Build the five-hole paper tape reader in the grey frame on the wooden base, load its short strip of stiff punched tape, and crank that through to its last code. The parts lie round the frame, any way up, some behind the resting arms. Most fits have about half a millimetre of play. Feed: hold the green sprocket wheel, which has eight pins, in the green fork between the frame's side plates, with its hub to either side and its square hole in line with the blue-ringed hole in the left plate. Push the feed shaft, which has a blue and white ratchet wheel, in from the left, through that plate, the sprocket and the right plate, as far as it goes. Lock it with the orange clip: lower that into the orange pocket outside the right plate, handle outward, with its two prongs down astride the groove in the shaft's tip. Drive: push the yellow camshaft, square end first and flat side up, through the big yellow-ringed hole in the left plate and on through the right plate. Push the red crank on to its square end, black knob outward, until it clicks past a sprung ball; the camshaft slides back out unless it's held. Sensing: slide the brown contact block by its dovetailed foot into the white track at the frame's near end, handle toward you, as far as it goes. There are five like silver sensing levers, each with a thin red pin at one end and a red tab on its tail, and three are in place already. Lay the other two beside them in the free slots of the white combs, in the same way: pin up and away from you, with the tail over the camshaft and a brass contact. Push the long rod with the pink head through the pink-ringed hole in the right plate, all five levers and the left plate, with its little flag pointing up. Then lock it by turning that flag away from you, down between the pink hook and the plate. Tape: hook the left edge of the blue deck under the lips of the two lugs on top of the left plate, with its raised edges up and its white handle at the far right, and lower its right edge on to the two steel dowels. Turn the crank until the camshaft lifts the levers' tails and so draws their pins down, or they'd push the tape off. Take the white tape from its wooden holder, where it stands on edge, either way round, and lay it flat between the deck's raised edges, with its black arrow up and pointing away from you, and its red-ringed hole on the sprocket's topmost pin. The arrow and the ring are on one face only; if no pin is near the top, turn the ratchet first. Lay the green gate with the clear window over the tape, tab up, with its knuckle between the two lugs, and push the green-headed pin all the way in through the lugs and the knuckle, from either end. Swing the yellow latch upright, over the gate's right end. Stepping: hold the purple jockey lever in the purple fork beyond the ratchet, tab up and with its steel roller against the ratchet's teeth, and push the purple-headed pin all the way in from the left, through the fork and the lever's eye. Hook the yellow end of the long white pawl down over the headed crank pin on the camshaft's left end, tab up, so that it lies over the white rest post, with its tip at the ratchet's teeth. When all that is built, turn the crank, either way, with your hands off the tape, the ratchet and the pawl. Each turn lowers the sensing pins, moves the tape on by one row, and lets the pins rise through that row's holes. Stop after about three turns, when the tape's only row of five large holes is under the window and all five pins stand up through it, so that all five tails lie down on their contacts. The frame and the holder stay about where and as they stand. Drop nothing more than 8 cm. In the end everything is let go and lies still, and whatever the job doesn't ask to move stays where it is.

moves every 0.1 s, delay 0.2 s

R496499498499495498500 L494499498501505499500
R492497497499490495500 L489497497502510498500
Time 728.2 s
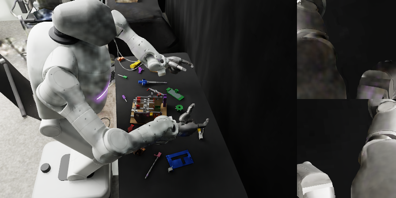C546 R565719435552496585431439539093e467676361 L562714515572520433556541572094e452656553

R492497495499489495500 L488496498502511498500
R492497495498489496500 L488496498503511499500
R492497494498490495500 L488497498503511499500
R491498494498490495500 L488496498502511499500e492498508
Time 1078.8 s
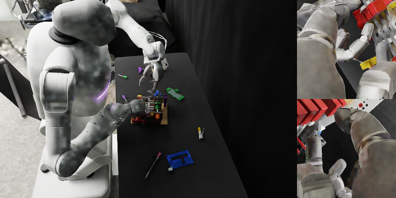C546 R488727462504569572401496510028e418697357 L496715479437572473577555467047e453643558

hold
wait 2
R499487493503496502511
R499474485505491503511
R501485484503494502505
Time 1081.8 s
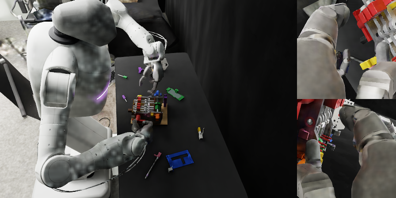C546 R490730426463542583413453485038e422677338 L496715479437572473577555467047e453643558

R499507491504503509500
R499504495503502505500
R499505497503504505500
R498507497504507508500
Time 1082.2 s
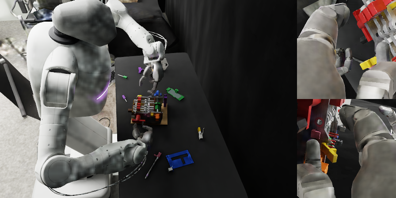C546 R490733423463534587418445486038e421677338 L496715479437572473577555467047e453643558

R498508497503507508500
R498508499502507506500e497499499
R498506502502507505500e497499499
R498506503502507504500
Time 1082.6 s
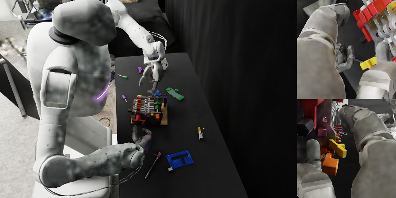C546 R489736422470525592423436492038e419678338 L496715479437572473577555467047e453643558

R498505502502506503500
R498503501501503502500
R499502502501503502500
R499502504501503502500
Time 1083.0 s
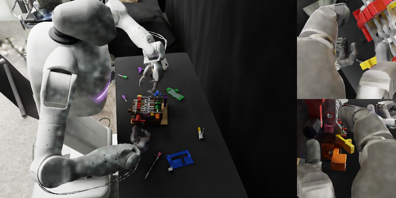C546 R488738422476521595426433496038e417678339 L496715479437572473577555467047e453643558

R499502504500503501500
R499501503
R499502503500502501500
R499502503501503501500
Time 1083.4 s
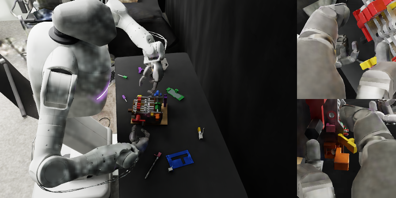C546 R488739424479520596427432499038e416679339 L496715479437572473577555467047e453643558

R499501504501503501500
R499501504
R499502503500502501500
R499502503500503501500
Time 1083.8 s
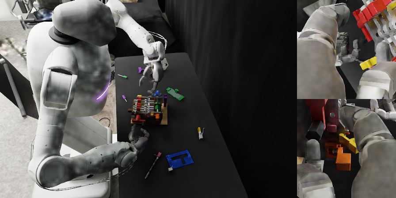C546 R488739425483519597428431501038e415680340 L496715479437572473577555467047e453643558

R499502503501503501500
R499502503501502501500
R499501503500502501500
hold
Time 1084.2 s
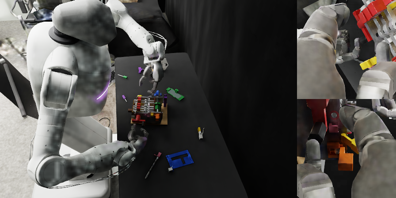C546 R487740426486518597429430503038e414680340 L496715479437572473577555467047e453643558

hold
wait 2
R507481502501500500500
R513461503503499500500
R511481502
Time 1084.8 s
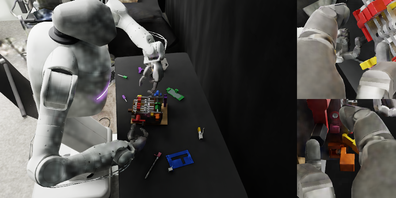C546 R488737427487517598430429503038e414680341 L496715479437572473577555467047e453643558

R507507502
R507512502499500500500
R507510502
R506510502
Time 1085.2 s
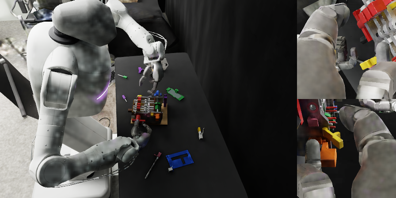C546 R492734428487516598430429502038e416681341 L496715479437572473577555467047e453643558

R505509502
R505507502499501500500
R503507503
R501507504
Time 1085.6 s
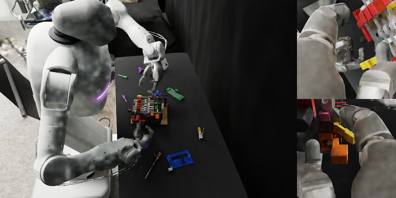C546 R495738429487517598430429503038e417684343 L496715479437572473577555467047e453643558

R501506505
R501505504
R501504503
R501504503
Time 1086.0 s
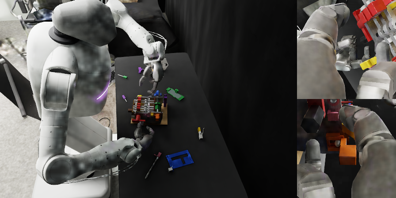C546 R495741430487518598430429504038e417686345 L496715479437572473577555467047e453643558

R501504503
R500503503
R500502503e504500500
R500502502e504499499
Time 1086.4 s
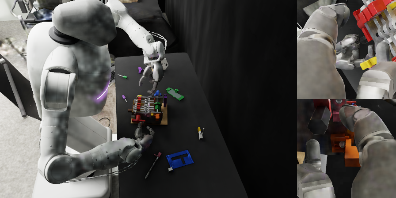C546 R495743431487518598430429504038e418688347 L496715479437572473577555467047e453643558

R501502502
R501501503
R500500504
R500501503
